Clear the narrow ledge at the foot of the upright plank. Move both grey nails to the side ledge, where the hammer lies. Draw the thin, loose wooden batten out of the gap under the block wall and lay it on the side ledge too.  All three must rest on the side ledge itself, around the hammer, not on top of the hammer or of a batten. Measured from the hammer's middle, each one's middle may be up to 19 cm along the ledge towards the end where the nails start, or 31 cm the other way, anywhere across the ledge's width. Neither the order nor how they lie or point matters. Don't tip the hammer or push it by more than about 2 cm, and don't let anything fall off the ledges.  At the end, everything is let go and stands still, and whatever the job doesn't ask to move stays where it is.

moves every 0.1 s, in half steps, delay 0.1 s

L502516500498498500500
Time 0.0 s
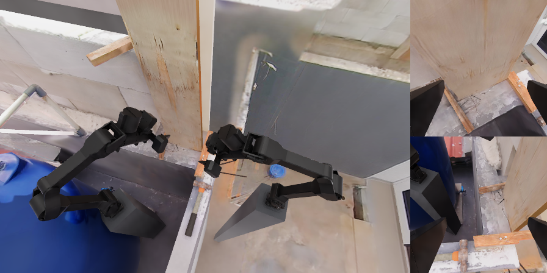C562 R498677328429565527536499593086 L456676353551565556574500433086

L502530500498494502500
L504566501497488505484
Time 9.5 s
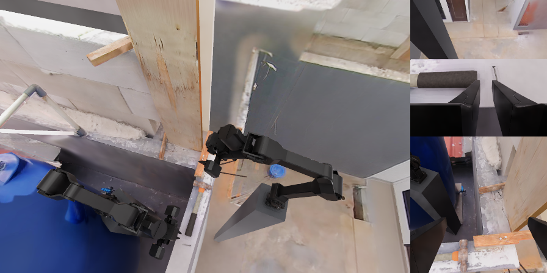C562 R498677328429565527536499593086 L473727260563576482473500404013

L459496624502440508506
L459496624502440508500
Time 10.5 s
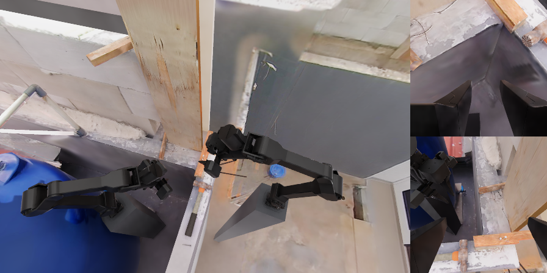C562 R498677328429565527536499593086 L453725321539584538570500428029

L460504618493440505505
L461510614493442504500
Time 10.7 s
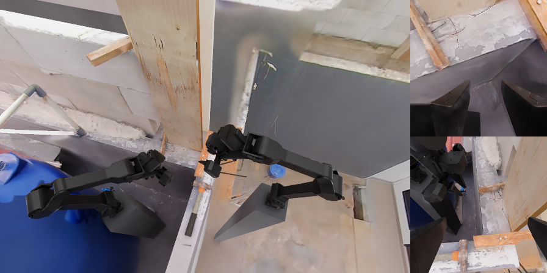C562 R498677328429565527536499593086 L449725333529585543583500445032

L469524602493444504505
L474534595492446502500
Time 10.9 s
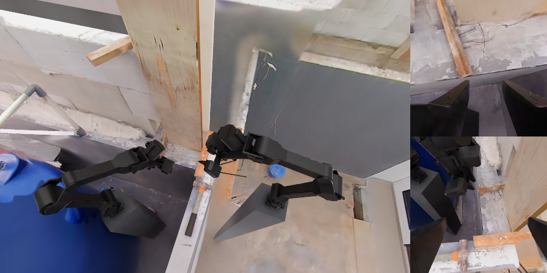C562 R498677328429565527536499593086 L446726344518587546593500462034

L483544571494458501500
L490548551496468501500
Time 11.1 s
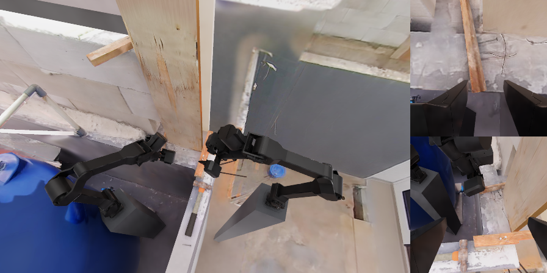C562 R498677328429565527536499593086 L443730353510588546598500480036

L497540527498480500500
L499526515498488500500
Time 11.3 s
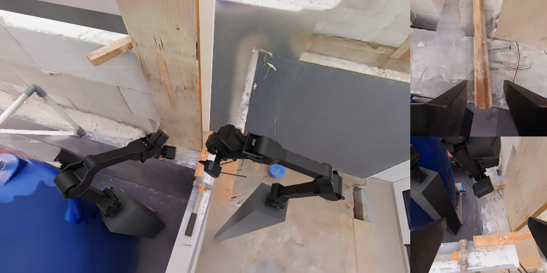C562 R498677328429565527536499593086 L443735357505589546599500489036

L499512504
L498504502
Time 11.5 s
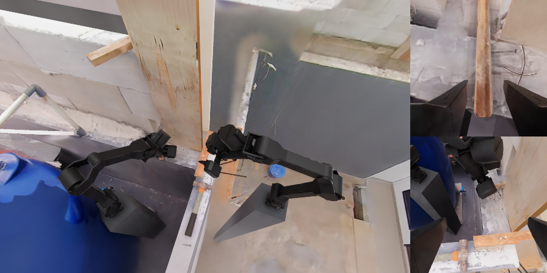C562 R498677328429565527536499593086 L443737358503589545600500493036

hold
hold
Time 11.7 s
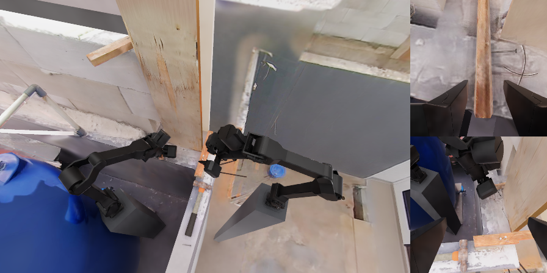C562 R498677328429565527536499593086 L443737358503589545600500493036

L501510506
L500520512
L500528518
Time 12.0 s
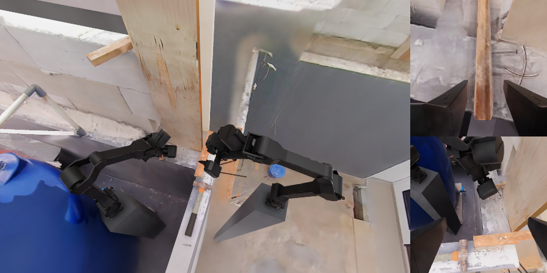C562 R498677328429565527536499593086 L443738359503589546600500493036

L500536518
L501530514
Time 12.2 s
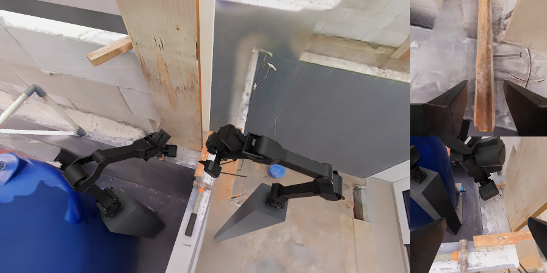C562 R498677328429565527536499593086 L443741361503589546600500493036

L500522508
L499510504500500500463
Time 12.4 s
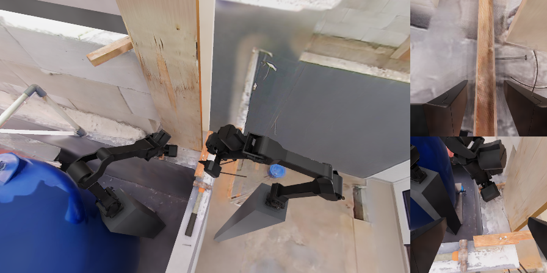C562 R498677328429565527536499593086 L443744362503589546600500493036

L500502502500502500463
L500500500500502500477
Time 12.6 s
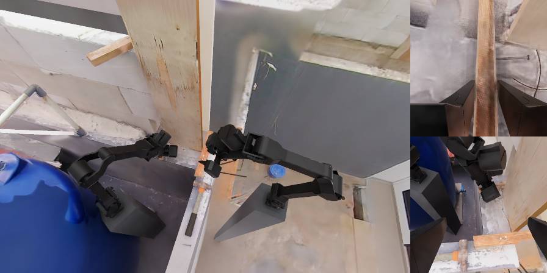C562 R498677328429565527536499593086 L443745362503589545600500493020

L500500500500500500482
L502500500500500500482
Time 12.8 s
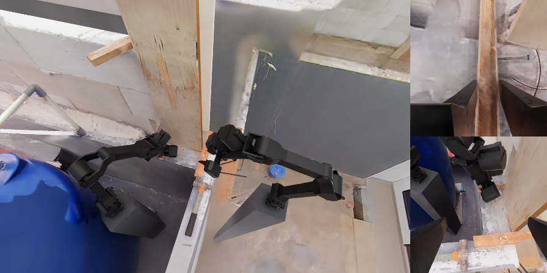C562 R498677328429565527536499593086 L443745362503589545600500492018

L502500500500500500482
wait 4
L498490492
L497480482
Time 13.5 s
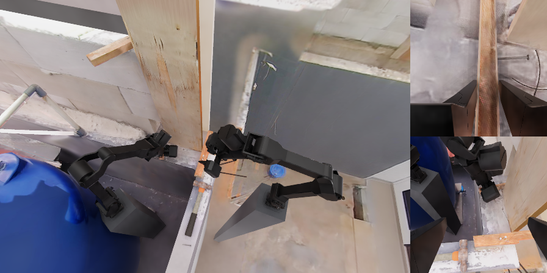C562 R498677328429565527536499593086 L443745362503589545600501492018

L493472456
L491468434
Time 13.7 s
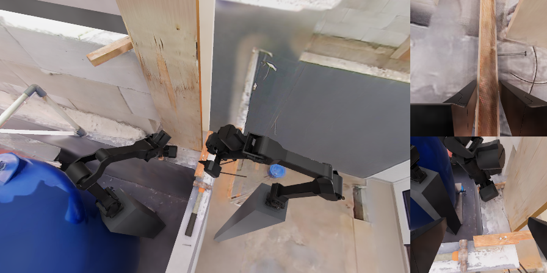C562 R498677328429565527536499593086 L442743360503589545600501492018

L487472415
L484476407
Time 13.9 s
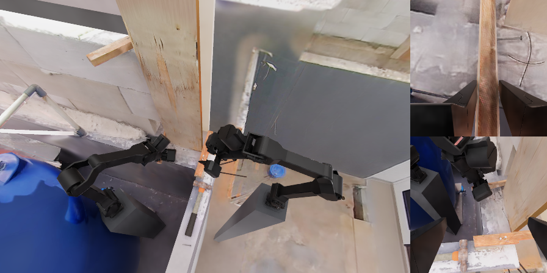C562 R498677328429565527536499593086 L441739353503589546600501492018

L484476407
L484476407
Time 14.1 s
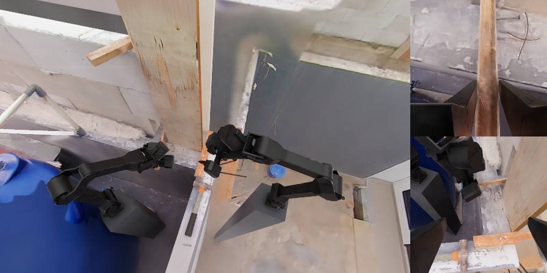C562 R498677328429565527535499593086 L440737343503589546600501492018

L489476404500506500490
L493476402498514500490
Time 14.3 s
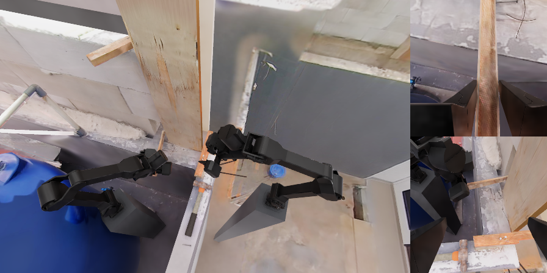C562 R498677328429565527535499593086 L439734334503589546600501492018

L509478413500534500490
L523480422502548500490
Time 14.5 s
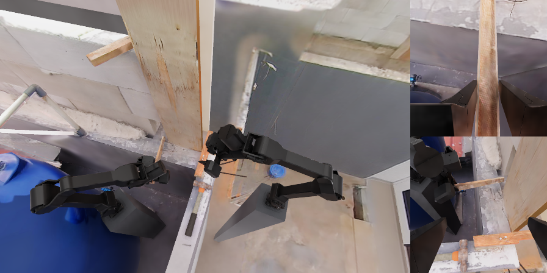C562 R498677328429565527535499593086 L438732324506589545599500485018

L540484435502568500490
L548484442500578500490
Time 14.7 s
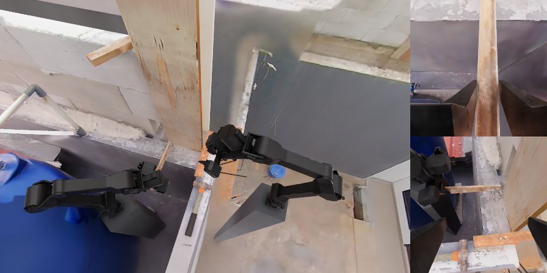C562 R498677328429565527535499593086 L441730317515588544594501467018

L550486443500584500490
L549488437500582498490
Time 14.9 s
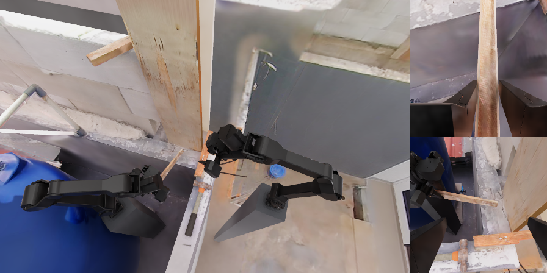C562 R498677328429565527535499593086 L446728311526589538581501442018

L546492434500582500490
L541494431500584500490
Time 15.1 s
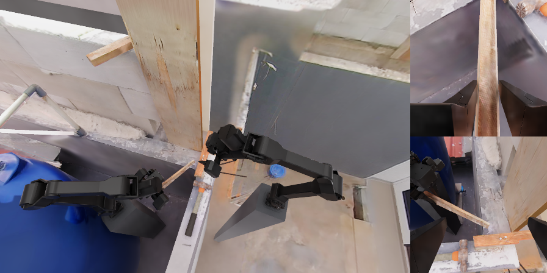C562 R498677328429565527535499593086 L450728305536589529562500421018

L536496424500584500490
L533498420500584500490
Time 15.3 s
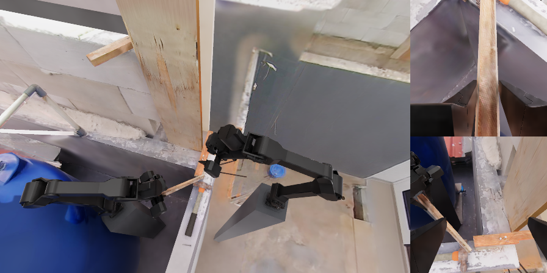C562 R498677328429565527535499593086 L454727298542589517536501407018

L528502415500582500490
L526504413500582500490
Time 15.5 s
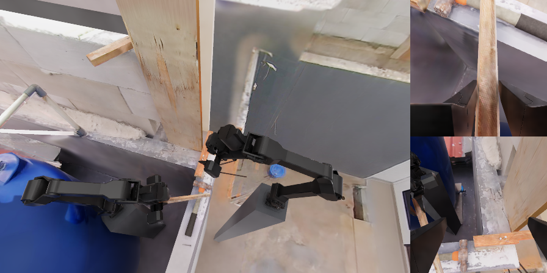C562 R498677328429565527535499593086 L457727290545589504508501400018

L523504410500584500490
L523504410500584500490
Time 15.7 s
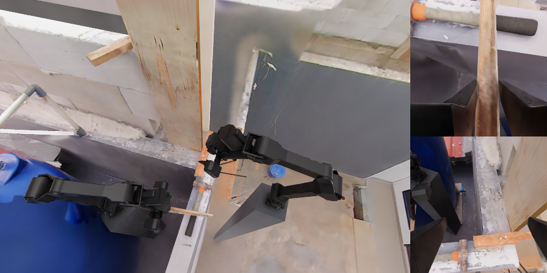C562 R498677328429565527535499593086 L460728282544589491479500402018

L523506408500584498490
L521508408498582500490
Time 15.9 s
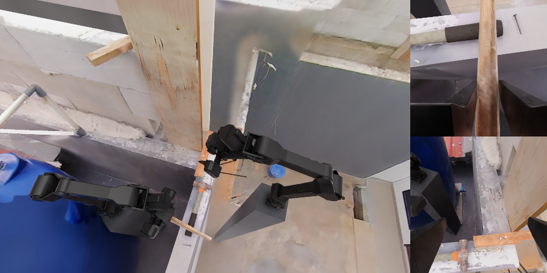C562 R498677328429565527535499593086 L462728273539589479452500412018

L516514407500578500490
L514522406500576500490
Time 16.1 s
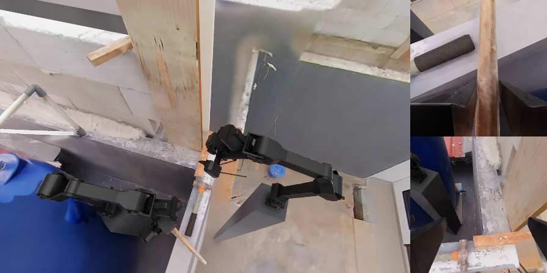C562 R498677328429565527535499593086 L464729264532589468429500429018

L506538407500564500490
L503548412498552500490
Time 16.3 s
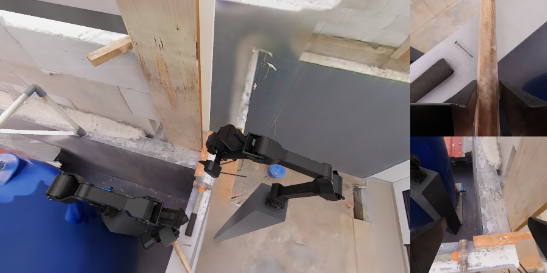C562 R498677328429565527535499593086 L465732255522590461414499449018

L498552427500538500490
L497548444500528500490
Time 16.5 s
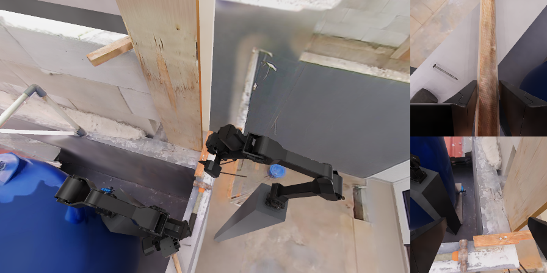C562 R498677328429565527535499593086 L465738246515590458407499464018

L498536468500514498490
L499528486
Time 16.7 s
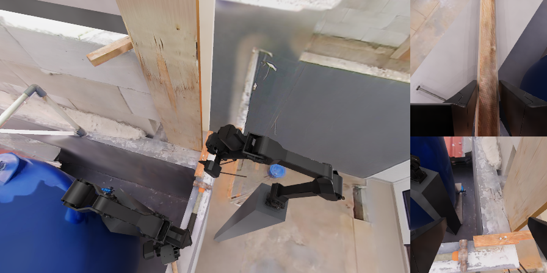C562 R498677328429565527535499593086 L465742241512590457404499472018

L500514498
L500504500
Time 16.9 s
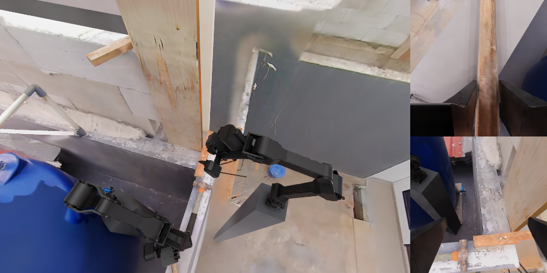C562 R498677328429565527535499593086 L465744240512589457404500473018

hold
hold
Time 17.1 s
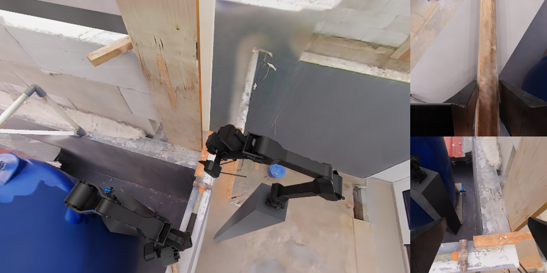C562 R498677328429565527535499593086 L465745240512589457404500473018

L500500500500502502518
L500500500500502502518
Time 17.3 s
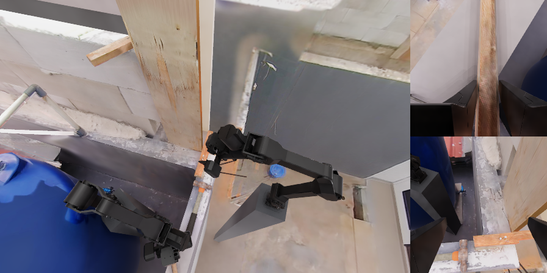C562 R498677328429565527535499593086 L465745240512589457404499473018

L500500500500500500517
hold
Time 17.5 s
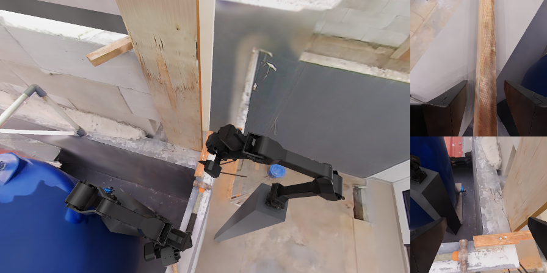C562 R498677328429565527535499593086 L465745240511589457404499473037

hold
hold
